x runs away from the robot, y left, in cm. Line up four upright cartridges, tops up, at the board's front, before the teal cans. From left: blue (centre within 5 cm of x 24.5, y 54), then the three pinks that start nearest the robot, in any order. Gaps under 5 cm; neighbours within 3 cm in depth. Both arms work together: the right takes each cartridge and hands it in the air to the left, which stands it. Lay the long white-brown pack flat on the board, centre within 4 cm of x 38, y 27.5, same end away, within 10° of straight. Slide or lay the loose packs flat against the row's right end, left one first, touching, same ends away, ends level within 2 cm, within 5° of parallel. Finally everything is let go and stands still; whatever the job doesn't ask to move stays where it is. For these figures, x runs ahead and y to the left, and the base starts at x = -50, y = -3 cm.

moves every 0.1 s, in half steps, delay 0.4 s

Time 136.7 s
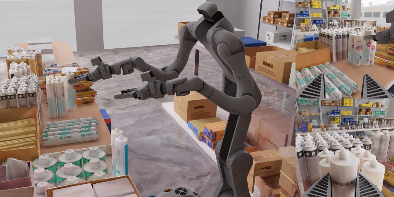C520 R386652750403525504504500600045e540657781 L463651682410526537538499593069e620650646 E500539

hold
hold
hold
R504492489499496502490e501500504
R514480456499482504490e502502515
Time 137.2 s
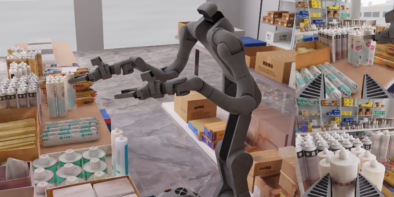C520 R386652750403525504504500600045e540658782 L463651682411526537538500593069e620650646 E500539

R533460408497464503490e504504528
R561448364495450503490e503504539
R597438335496438505490e506504550
R642438320498428506490e507504559
R685450321501422503490e508502561
R716464337504422501490e507498559
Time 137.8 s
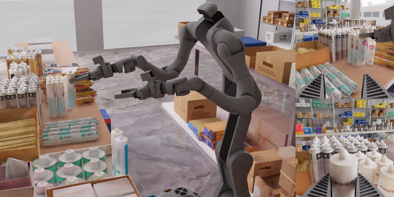C520 R392645734404523482482502598045e541658786 L463651682411526537538500593069e620650646 E500539

R729480363506428500490e508496555
R720494398509436499490e507496546
R682502433507450498490e505496537
R616504465504470499490e505496525
R550502486503488499490e503498511
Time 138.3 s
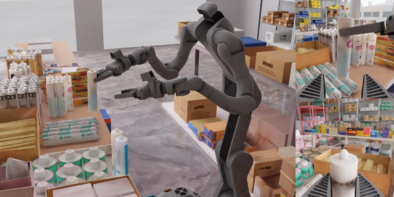C520 R439633690435522427425501566045e542658798 L463651682411526537538500593069e620650646 E500539

R516500495
R505498497
R505494497
R505494497
R505494497
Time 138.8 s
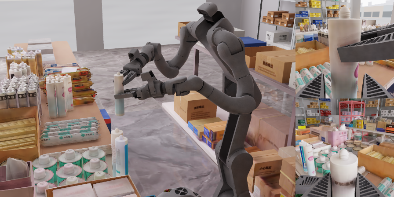C520 R464635681455526415412500547044e543658804 L463651682411526537538500593069e620650646 E500539

R503494497
R503494499
R503496499
hold
hold
hold
